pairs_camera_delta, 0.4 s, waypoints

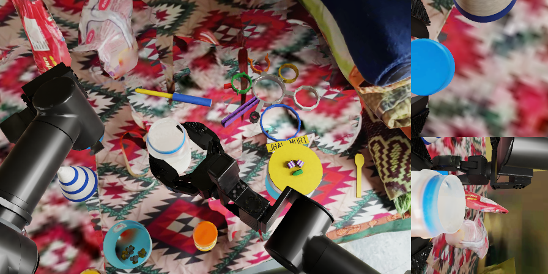R -90 2 794, -74 -56 38, 67 -70 26, 74. L -291 -7 921, -1 36 93, -62 -74 28, 77. Camera 865, 0 -35 -94

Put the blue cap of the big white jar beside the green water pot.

R: position x=+0 y=+3 z=+7 rotation rx=-0.2 ry=-0.2 rz=-0.1 grip=-41 | L: position x=+0 y=+0 z=+0 grip=-41
